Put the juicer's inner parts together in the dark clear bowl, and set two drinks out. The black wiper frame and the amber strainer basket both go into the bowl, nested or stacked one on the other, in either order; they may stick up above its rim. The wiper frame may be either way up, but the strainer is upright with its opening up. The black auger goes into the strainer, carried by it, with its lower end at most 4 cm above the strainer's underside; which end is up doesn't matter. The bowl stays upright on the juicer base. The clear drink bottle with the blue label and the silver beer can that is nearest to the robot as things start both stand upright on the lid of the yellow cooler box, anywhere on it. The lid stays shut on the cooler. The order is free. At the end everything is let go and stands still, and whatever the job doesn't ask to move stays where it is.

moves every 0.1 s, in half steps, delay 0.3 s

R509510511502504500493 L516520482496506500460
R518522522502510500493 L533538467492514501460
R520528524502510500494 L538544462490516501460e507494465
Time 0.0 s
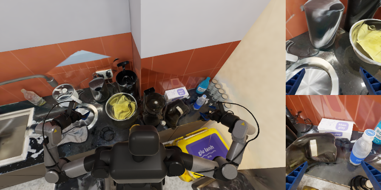C558 R620731361458559569587504549101e618715263 L391731363530559575594497465101e374730262

R520526524502510500500 L538544462490514501461e508484459
R523528526502510500500e500492496 L536548458488514503473
R520526524502510500500e500490496 L534546460488514501488
R522530522500510500500 L536546462488514501500
R522530524502512500500 L540548460488516501500e508480463
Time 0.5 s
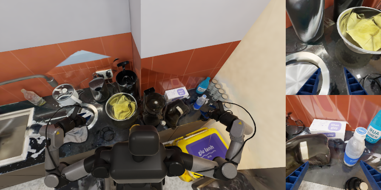C558 R625736367464557574590502542096e618716263 L399740355537564567589495455037e375730256

R518528524502510500500 L538544460490516501500e510468459
R518526524502510500500 L534546458488514501500
R521526526502510500500 L536546460490514501500
R518524524502510500500 L536544462490514501500
R512516515 L522528476494510501500e504468480
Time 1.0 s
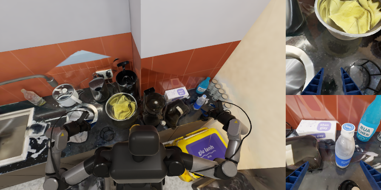C558 R630742373471555578594501534096e618715264 L409751345545570555582491444031e377728249

R509512511502504500500 L518520482494508501500e504460480
R511510513502504500500 L516524480492506503500
R509512511502504500500 L518522480494506501500
R507510509502504500500 L515518485496506500500
R505508508 L511514489e503478490
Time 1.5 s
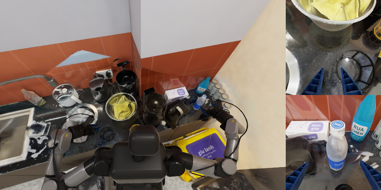C558 R634747378477554581596500527096e618716265 L416759338549574546577488437031e379724245

R505506506500502500500 L509512491498504500500e503472490
R505504506 L507510489
R505504506500502500500 L507508493498502500500
R505504506 L505506493498502500500
R505502506500502502500 L505506493
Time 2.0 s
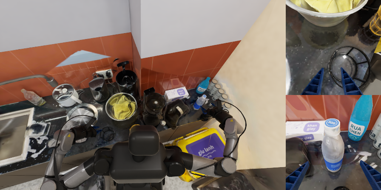C558 R636749380479553582597500525096e618716266 L419763335551575542574486434031e379721243

R504502504 L507508493498504500500e500482498
R502502504502502500500 L506506495e500480498
L502504498
hold
hold
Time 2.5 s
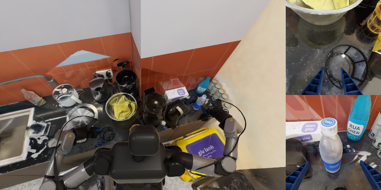C558 R637750381480553582597501523096e618716267 L420765333552576540573485433031e380720243

hold
R490516521 L499514514
R478532544 L501528526
R469534553 L501532528
R479520532 L500520516
R487514527 L503522510
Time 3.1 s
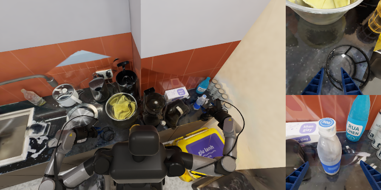C558 R636752384481553583598500522096e618716268 L420767335552576540573485433031e379718244

R491516531 L507526507
R491516531 L509528505
R495512527 L508522503
R496508520 L506518503
R496506517 L506514501
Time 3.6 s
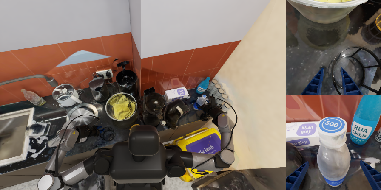C558 R632758393480553583597501523096e619715275 L421773339552576540573485433031e377718247

R497504514 L504512502
R497502512 L504510502
R499502512 L502508502
R499502510 L502508502
R499502510 L504508502
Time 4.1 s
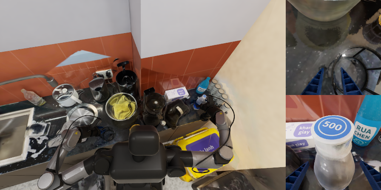C558 R631761397480553582597501523096e619715279 L422777339552576540573485433031e377718248

R499500510 L504506502
R501498506 L502502502
R500496504
R502496502
hold
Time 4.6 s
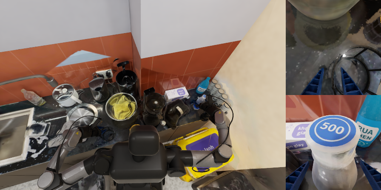C558 R630762399480553582597501523096e619716281 L423779340552576539573485433031e377718249

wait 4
R500500500500500500460 L500500500500500500470
R500500500500500500460 L500500500500500500470
R500500500500500500460 L500500500500500500483
R500500500500500500460
R500500500500500500460
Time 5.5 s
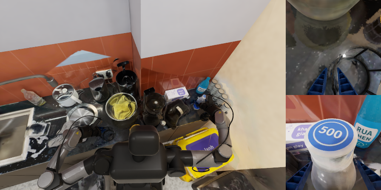C558 R630761399480553583597500523075e619716281 L423779340552576539572485433012e377718249

R500500500500500500460
R500500500500500500460
R500486500 L500486500
R500470500 L500472500
R500458502 L500462502
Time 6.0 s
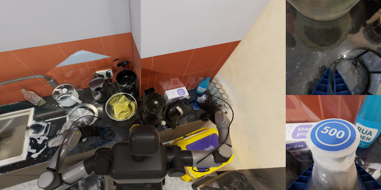C558 R630761399480553583597500523064e619715281 L423779340552576539572485433005e377717249

R498452504 L500460500
R498470504 L500476500
R498484504 L500490502
R498494502
R498494502
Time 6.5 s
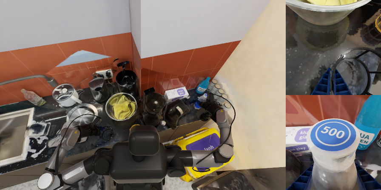C558 R631756399480553582597500523064e618712281 L423772340552576539572485433005e377717249

R498492504
R498492504
R498494504
R500496502
hold
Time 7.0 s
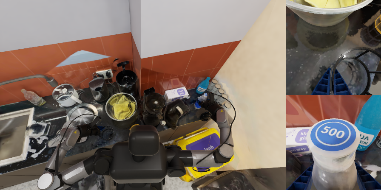C558 R630755399480553582597500523064e618712280 L423772340552576539572485433005e377717249

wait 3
R490496477 L512474503
R479494454500504500490 L527448505502500502496
R476500444 L531442507
R480504442 L535446507
R480500442498502500490 L541444510502500504496
R480498440498504500490 L545442510
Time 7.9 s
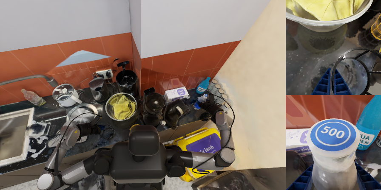C558 R628753394481552583598501521064e619712274 L426765340552576540573485433005e376715251

R486498457 L533460507
R490500455500502498490 L533462507502502504496
R489500445 L541454508
R486502437500504500490 L547444511504504504496
R492500457 L533462509
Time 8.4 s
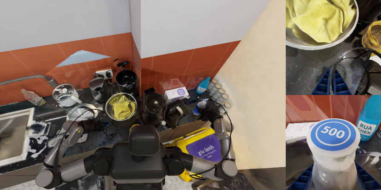C558 R623752382483553583598501519064e617715260 L435752342550576541574487434005e375710257

R496502456 L533460509
R501504446500502498490 L539452510
R504508435500504500490 L548444513504500502496
R502506456 L533460511
R506510457500502500490 L533460511502502504496
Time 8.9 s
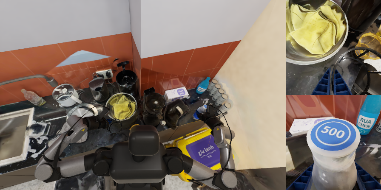C558 R621752369485553584599501517064e613718248 L445741344549576541573489433005e374704266

R509512449500502498490 L539450512
R516516438500506500490 L548442513504502502496
R510512457 L531460511
R512516461 L531460511
R514522454500502500490 L537450512500500502496
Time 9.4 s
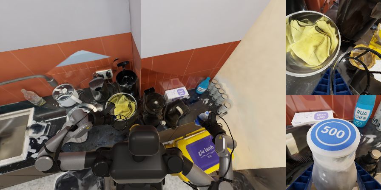C558 R623754356488553584599500514064e607723238 L455729347548577543574491433005e376695277

R521526446 L546440516502500504496
R514520460 L533458511
R512522463498504500490 L533460513
R514528456 L538452516502500502496
R517536446498504500490 L546444518
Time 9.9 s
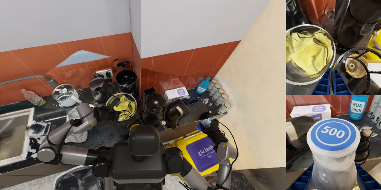C558 R627758345490553584599500512064e601728230 L464717350547577544574493433005e381686287

R512526463 L533460513
R509526465500504502490 L534462515502502502496
R510534459 L540454518
R513542448500504502490 L550446521504500502496
R509528465 L536464515
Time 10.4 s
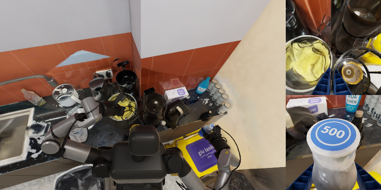C558 R630764336492553584600500509064e595732225 L473706354546577545574495433005e389677295

R507530467500504502490 L538468516
R506538463 L545464526e554462513
R510548455498504502490 L555458529502500502496e566456514
R507532471 L536470523
R503536474 L542480522
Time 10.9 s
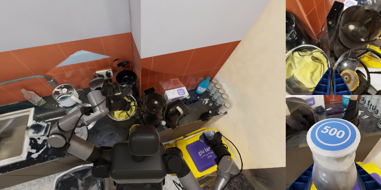C558 R633772326494553585600500507064e590737222 L483696358546576546574496433005e399670301

R503546470500502500490 L551482531500500502496
R506554463 L562482536502500504496
R504538476500504502490 L541488526
R502540482 L543496526
R500552480500502500490 L554498535502500502496e561484510
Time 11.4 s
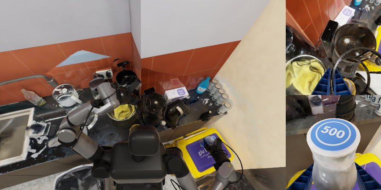C558 R636782318496553585600500504064e585742221 L496689365545576547574498433005e413663306

R500560478 L560504538e569486511
R496544484500502502490 L541502530
R497536492 L535504525
R496536496 L532508523502498502496
R496536498 L528510521
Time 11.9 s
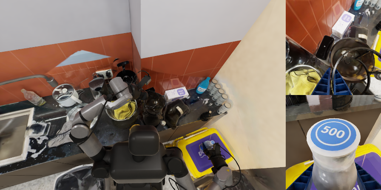C558 R638793312499553585600500502064e581747221 L508688372544576548574500433005e427660309

R494528499500500502490 L522508516
R494522499 L518506516
R494520499 L514506515
R496516500 L511504511
R496514500 L509504509
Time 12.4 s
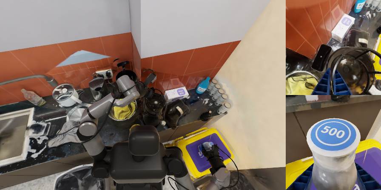C558 R638800311499553585600500501064e580751223 L515689376543576549575501433005e435660312

R496512500498500500490 L509504509
R494514499 L507504509
R492512499 L507504509
R494510499 L507504509e514498497
R496508500 L505504508e512496495
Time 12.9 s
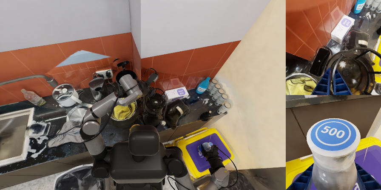C558 R638803311500553585600500500064e580752224 L518690378543576549575501433005e438660313

R494506501 L500500504
R492504501
R494502501
R494502501
R494502501
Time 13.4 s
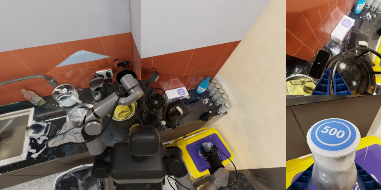C558 R638804311500553585600500500064e580753224 L519690379543576549575501433005e440660312

R494502501
R496502498
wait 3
R498502500500500500531 L496530498
R500500500500500500531 L494560497
R500500500500500500527 L492550497
R500500500500500500509 L494544499
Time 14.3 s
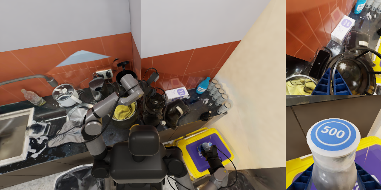C558 R637804311500553585600500500065e580753224 L519691379543576549575501433005e440660312

L496544500
L494552499
L496528500
L498524500
L498524500
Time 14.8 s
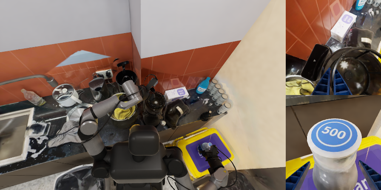C558 R637804311500553585600500500092e580753224 L519703379543576549574501433005e434660313

L496528498
L496520500
L498516500
L498514500
L498514498
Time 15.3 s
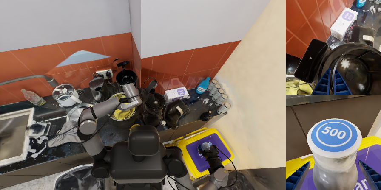C558 R637804311500553585600500500092e580753224 L518709379543576549574501433005e433661313

L500514498e495508511
L500514498e495508513
L500512496
L500508496
L500504498
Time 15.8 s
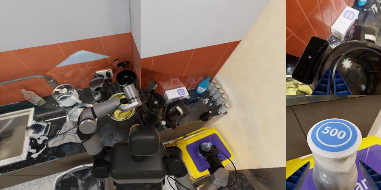C558 R637804311500553585600500500092e580753224 L518712379542576549575502434005e432662314

L500504498
L500504498
L500504498
L500504498
L500504498
L500504498
R501470492 L502502496500500502514
R500440484 L505500493500500502510
R503444486 L505498493500502502507
R501446486
R500436484 L500496500
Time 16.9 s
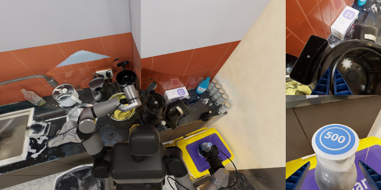C558 R637801310499553585600501500092e579751223 L519713379543576549575501433011e431662315

R503444486 L500496500
R505444491498508500500 L496466496500504500500
R506432497498516500500 L493436495502510500500
R513432511496518498500 L476440480506520497500
R516446525496518500500 L456466462506530499500
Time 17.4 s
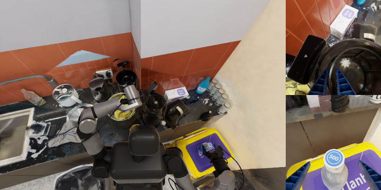C558 R638786307500553585600501499092e579743218 L518712378542577548574502432015e431662314

R520462542496518500500 L443494453504532500500
R525470552496518498500 L447506453504530500500
R516480545496512498500 L458508464504524500500
R519486546496512500500 L462516464506524497500
R527488554496516502500 L460526458506528499500
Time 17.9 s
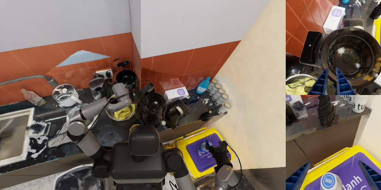C558 R642773313515555582598502481092e580733215 L510704370552575540557505418015e419665312

R519490550496512500500 L464524465504524500500
R521490548496514500500 L471530467504524500500
R529488553494518501500 L472542461504528500500
R523490548494512499500 L475538466502522500500
R523490546494510499500e541456544 L481540470504522500500
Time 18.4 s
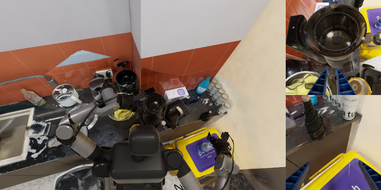C558 R649769325526557578594503467092e590721220 L501710359560574530536509407015e403671309

R533484549496516500500e543468550 L485550467506528499500
R531482545498512500500 L485548471504524500500
R531484545496514500500 L487548473502524500500
R539480548496520500500 L489554469504528500500
R529476551498512498500 L489548473502522500500
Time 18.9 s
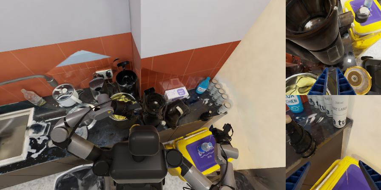C558 R656765337536560571588503453092e602709231 L495722350566573518512513402015e394678307

R531478549498514500500 L487548473504524500500
R537478553498518500500 L487552469506528499500
R529476549500514500500 L487548473502522502500
R527480550498514500500 L485548473502522502500
R534480555496518500500 L481554468504528500500
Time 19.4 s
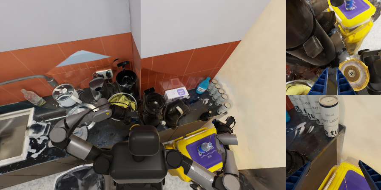C558 R665762348545563563580502440092e610706244 L493735342568573504488517402015e390684306

R525480554498514500500e521502568 L483548472502524500500
R527480552498514500500e517502569 L481546472502522500500
R527484552500516502500 L481548470504524502500
R521482554500514500500 L481546472502522502500
R515492527498510500500 L488526485502514500500
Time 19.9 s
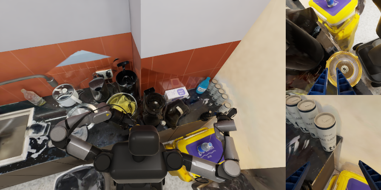C558 R673758360553565554571501429092e616704260 L489747334568573491466520408015e387688307

R512492521498508500500 L489520487502510500500
R512494521498508502500 L489522487502512500500
R511492525500506500500 L489522487502510502500
R510494519500506500500 L491518491500508502500
R508496515498506500500 L493514491502508500500
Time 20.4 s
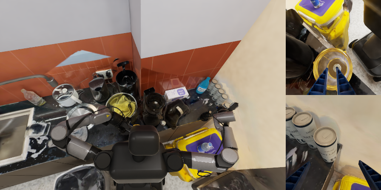C558 R677755369558566548563501422092e617701273 L486755328565574483452523415015e386691307

R505496514 L493512495502506500500
R507496509500504500500 L494510497500504500500
R507498507 L494508499500504500500
R505498508500504500500 L496508496502504502500
R505498508 L496508496502504502500
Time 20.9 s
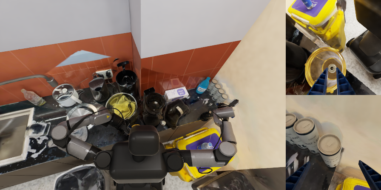C558 R679754373560567545560500420092e616699281 L484759326564574479446523419015e385693307

R505498508 L496508496
R502500504 L498504500
hold
hold
hold
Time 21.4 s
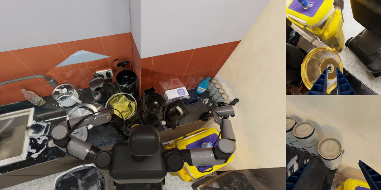C558 R680753375560567543558500419092e616698284 L483761324563575477443524421015e385693307

hold
R508522515500502500488 L501522492500502500520
R515542527500502500488 L504538480500502500520
R512536517498500500491 L502530478498500500512
R519528510 L505526489
R523524514 L508528497
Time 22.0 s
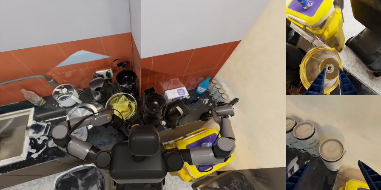C558 R681756377560567544558501418086e615698286 L483764324563575477443524422027e385694308

R523524512 L507528493
R521520508 L506522495
R517518506 L504516498
R513514507 L504514498
R511510505 L504512498
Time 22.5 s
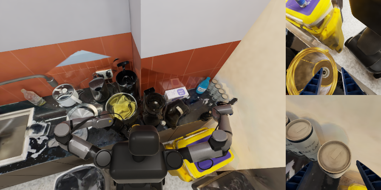C558 R685763381560567544558501418083e613698295 L485771321563575477443524421034e386695310

R510508503 L504510496
R508508503 L502508498
R508508503 L502508498
R506506503 L502508498
R506506501 L502508498
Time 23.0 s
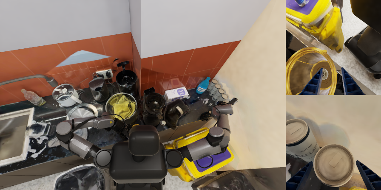C558 R688766383560567543558501418083e612699299 L486774321563575477443524421034e386696312

R504504502 L502504498
hold
hold
hold
hold
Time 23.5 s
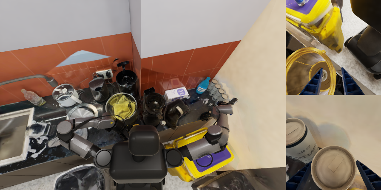C558 R689767383560567543558501418083e612700301 L486775321563575477443524421034e387697313

R500498500500500500460 L500500500500500500466
R500498500500500500460 L500500500500500500466
R500500500500500500460 L500500500500500500479
R500500500500500500460
R500500500500500500460
R500500500500500500460
